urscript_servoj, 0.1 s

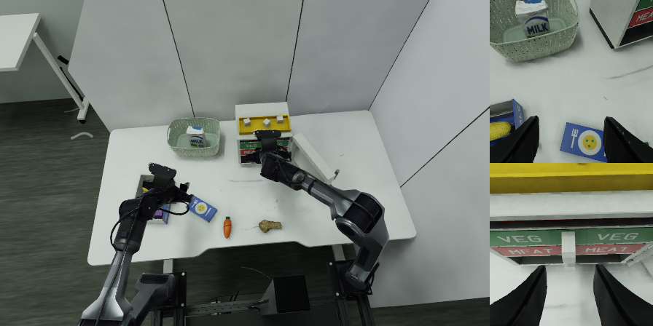R joints 44 107 -81 -43 46 69, 409 -59 186, 67 -1 -74, -1 -100 0, 36. L joints -8 60 -46 -17 40 26, 283 232 235, 63 -25 -73, -39 -92 -1, 49. Camera -99 32 1038, 48 -1 -88, -7 -100 -2
servoj([0.7621, 1.8609, -1.4114, -0.7495, 0.7998, 1.2041]) # right
rq_move(162) # right
servoj([-0.1364, 1.0514, -0.8074, -0.2999, 0.7064, 0.4563]) # left
rq_move(129) # left

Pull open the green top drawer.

servoj([0.7621, 1.8617, -1.4128, -0.7504, 0.8019, 1.2053]) # right
rq_move(165) # right
servoj([-0.1408, 1.0448, -0.7933, -0.2950, 0.7204, 0.4452]) # left
rq_move(127) # left
